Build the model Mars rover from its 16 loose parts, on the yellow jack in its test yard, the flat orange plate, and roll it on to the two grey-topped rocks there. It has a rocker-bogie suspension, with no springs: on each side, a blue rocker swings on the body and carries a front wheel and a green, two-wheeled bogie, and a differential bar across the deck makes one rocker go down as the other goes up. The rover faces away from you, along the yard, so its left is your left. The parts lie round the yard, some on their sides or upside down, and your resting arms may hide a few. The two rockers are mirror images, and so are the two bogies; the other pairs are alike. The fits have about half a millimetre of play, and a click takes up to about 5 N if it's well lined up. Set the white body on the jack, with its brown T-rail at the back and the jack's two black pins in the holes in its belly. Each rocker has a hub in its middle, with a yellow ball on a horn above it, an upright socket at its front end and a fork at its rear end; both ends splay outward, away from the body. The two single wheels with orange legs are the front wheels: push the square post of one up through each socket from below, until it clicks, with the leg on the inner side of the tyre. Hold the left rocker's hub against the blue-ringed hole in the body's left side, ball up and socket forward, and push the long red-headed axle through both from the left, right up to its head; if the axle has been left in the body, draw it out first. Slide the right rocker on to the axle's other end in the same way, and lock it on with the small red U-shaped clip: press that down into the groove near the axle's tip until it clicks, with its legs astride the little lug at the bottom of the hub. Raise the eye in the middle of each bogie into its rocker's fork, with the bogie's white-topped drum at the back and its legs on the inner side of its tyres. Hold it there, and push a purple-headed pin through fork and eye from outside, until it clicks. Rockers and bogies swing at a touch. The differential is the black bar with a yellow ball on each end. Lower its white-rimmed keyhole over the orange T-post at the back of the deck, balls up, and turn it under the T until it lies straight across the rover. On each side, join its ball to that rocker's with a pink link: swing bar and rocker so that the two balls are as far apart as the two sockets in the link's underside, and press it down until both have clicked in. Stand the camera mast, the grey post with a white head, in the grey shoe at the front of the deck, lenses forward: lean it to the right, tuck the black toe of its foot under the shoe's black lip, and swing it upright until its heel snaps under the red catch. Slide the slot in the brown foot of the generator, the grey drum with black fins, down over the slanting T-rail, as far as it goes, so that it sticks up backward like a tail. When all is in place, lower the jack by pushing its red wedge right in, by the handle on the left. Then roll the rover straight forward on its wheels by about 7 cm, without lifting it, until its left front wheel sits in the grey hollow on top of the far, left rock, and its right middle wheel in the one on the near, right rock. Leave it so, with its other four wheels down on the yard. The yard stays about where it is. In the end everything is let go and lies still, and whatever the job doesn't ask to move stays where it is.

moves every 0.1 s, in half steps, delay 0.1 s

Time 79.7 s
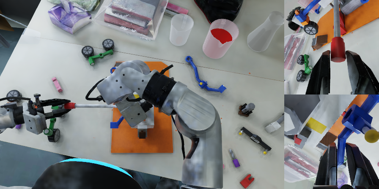C568 R487642303499595532418517446010e525590273 L452645296588535533499570429018e408615244

hold
hold
hold
hold
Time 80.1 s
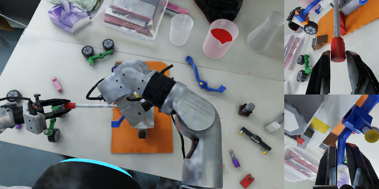C568 R487642304500595532417518447010e525590273 L452645296588535533499570429018e408614244

R504500501 L506498501501498504490
R509502503 L512498502499494506490
R509502503 L516500502500494510490
R507500503 L521500503500496510490
L512500502501498506490
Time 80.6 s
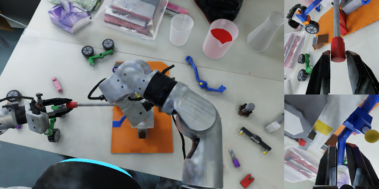C568 R488643304500595532418518446010e526591273 L454644297585538536499570429018e407612243

L506502501
L500504498
L500504498
L500504498
